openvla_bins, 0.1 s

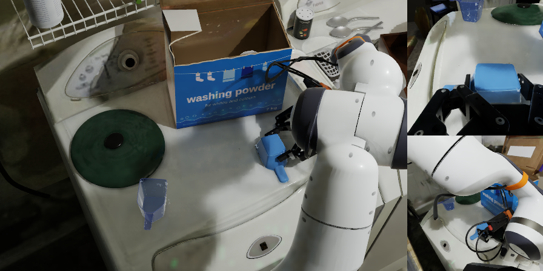R 175 30 1392, -85 51 14, -35 -74 58, 72. Camera 1193, 0 -57 -82

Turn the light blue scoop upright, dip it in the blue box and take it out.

128 128 128 128 128 128 96
